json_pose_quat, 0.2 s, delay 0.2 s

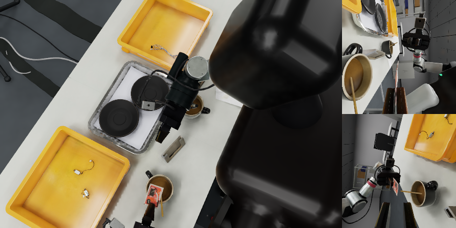R 252 64 191, 2 97 -23, 26 -23 -94, 18. L 182 261 149, 18 -98 -12, -10 -14 99, 2. Camera 143 203 959, 14 -28 -95, -89 -45 0
{"right": {"position": [0.252, 0.064, 0.191], "rotation": [0.612, -0.779, -0.100, -0.088], "gripper": 0.018}, "left": {"position": [0.182, 0.261, 0.149], "rotation": [0.657, 0.747, 0.022, 0.099], "gripper": 0.002}}

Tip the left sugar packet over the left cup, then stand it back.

{"right": {"position": [0.253, -0.021, 0.172], "rotation": [0.500, -0.829, -0.226, -0.110]}, "left": {"position": [0.191, 0.255, 0.156], "rotation": [0.481, 0.864, -0.132, 0.064], "gripper": 0.000}}
